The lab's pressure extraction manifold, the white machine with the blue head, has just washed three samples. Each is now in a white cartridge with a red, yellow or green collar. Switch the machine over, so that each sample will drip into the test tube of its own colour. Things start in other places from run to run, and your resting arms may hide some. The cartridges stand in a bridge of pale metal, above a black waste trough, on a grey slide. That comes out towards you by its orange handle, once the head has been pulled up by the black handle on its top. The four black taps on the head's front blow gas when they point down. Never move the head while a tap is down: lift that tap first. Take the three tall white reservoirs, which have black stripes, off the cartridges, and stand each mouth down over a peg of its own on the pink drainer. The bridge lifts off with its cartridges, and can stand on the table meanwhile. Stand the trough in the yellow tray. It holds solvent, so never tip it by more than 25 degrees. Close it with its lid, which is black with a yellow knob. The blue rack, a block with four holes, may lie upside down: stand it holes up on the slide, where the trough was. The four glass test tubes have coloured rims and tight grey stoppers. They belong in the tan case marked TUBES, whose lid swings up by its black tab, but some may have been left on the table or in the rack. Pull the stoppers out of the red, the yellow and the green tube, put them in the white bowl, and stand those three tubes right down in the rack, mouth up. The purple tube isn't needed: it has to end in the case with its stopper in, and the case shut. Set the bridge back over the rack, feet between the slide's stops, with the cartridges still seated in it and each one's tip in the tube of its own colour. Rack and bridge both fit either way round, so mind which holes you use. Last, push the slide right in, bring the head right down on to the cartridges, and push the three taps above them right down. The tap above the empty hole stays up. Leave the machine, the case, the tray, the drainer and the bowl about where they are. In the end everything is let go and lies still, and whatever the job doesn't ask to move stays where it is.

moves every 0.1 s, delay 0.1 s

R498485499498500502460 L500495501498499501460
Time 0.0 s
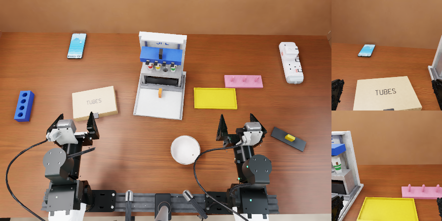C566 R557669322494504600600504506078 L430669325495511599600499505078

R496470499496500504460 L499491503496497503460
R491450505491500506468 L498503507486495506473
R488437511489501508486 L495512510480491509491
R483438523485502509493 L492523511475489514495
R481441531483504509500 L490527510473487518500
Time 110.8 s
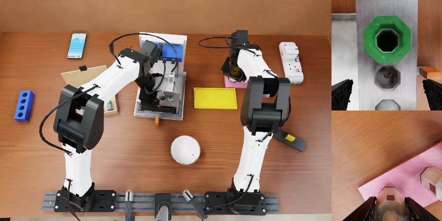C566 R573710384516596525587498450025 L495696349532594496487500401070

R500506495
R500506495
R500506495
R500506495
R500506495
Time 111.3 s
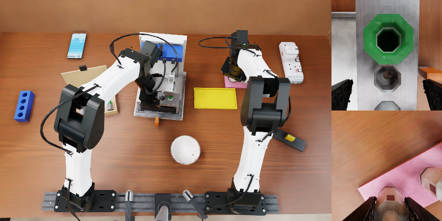C566 R573710384516596525587498450025 L495697349532595495488499401070

R500505496
R500505496
R500505496
R500505496
R500505496
R500505496
R499505496
R499505496498500500516 L500500501501500500460
R500505496498500500516 L500500501501500500460
R500504496498500500513 L500500500501500500460
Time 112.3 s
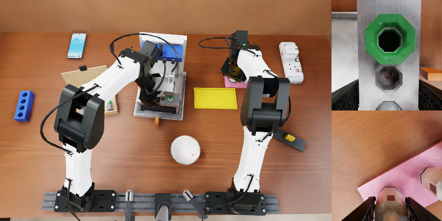C566 R573711383516596523587497450039 L495697349532595496488500401050

L500500500500500500460
L500500500500500500460
hold
R499471505504500500500 L504466505506500496490
R498444510509500500500 L509432510512501491490
R498434511510500500500 L509423510513501491490
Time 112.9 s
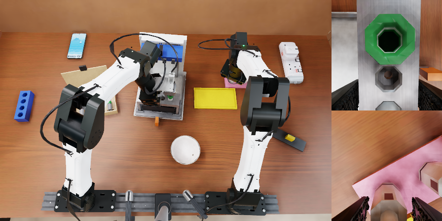C566 R573710380516597519587495450039 L494694349531595495488499401050

R497426515513500500500 L510419510514501490490
R488422507512494503528 L507418506513501490490
R480424498510488505528 L505418503512501490490
R469430480507480508513 L499408504515498486490
R459434466505473509500 L494397505519496482490
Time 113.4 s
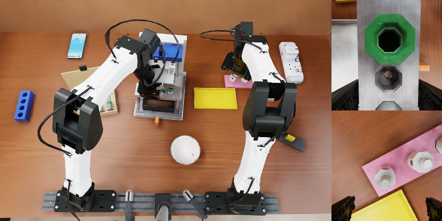C566 R570693378513596524589499455067 L495681350532595497488501401050

R452442458505466511500 L486389499522494480490
R448452458505461512500 L479386495525492479490
R447464466507458512500 L472385490526490479490
R447471471509456512500 L468389487526488480490
R448476474510456513500 L453403494523480483490
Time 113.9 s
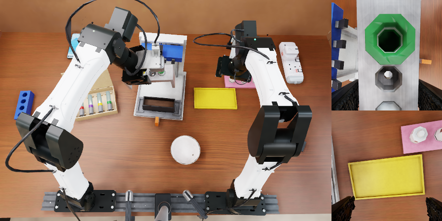C566 R555680364491596526599510495067 L485650350546585524502526404050

R448476477512456513500 L440415503520472486490
R449477478514456514500 L430432510514466488490
R449477478516456514500 L427442514511463489490
R450477478518456515500 L426458520507461490490
R450477478519457515500 L426467522505461490490
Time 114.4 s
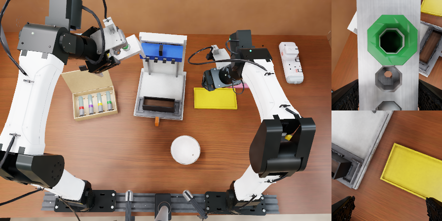C566 R539679357466590525587521544067 L459636358536579549546531417050

R451478478521457516500 L424472520504461490490
R451479478522458516500 L423477519504461491490
R451489480521459517500 L421481515504460491490
R450498482519460518500 L419481512505460492490
R449506486520461518500 L418484510505460493490
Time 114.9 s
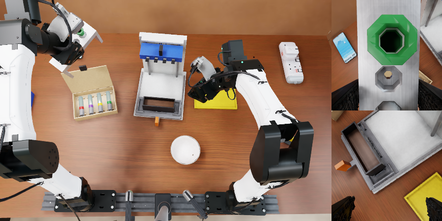C566 R523680353442579521554517582067 L427640367514582555585519450050

R448514490520462519500 L418488509505461493490
R449525491518466518500 L421505507502464494490
R451530492516469517500 L425520506499466494490
R458527490511476514500 L434531508499471495490
R465522489508482512500 L443539510498476495490
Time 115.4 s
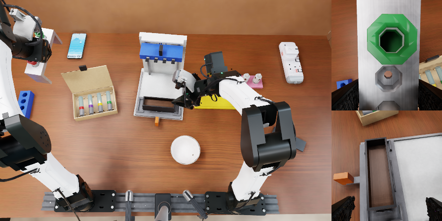C566 R503696355424564512515500599067 L394657374496588548600508496050

R476515491504490508500 L455547511497482496490
R484511494500495504500 L463552511496486496490
R490504495499497503500 L470550508497489497490
R492498496499498503500 L473545505497490498490
R494495497500498503500 L478533502500492499490
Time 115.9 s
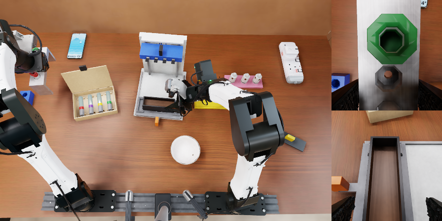C566 R500701354422562509511499599067 L383687378496593535599501510050

R494495496500498503500 L481524503502493501490
R494495496500498503500 L485512502504495502490
R494495496500498503500 L488504502504497502490
R494494497500498503500 L490496502505498503490
R494494497500498503500 L489492503505498503490
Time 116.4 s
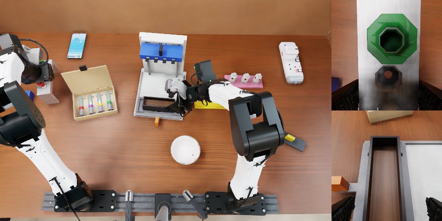C566 R500701354422562510511499599067 L381699378496594533599500513050

R494494497500498503500 L490499497502497501490
R494494497500498503500 L490508492498497500490
R494494497500498503500 L495505495499498500490
R494494497500498503500 L500503499499500501490
R494494497500498503500 L500503499
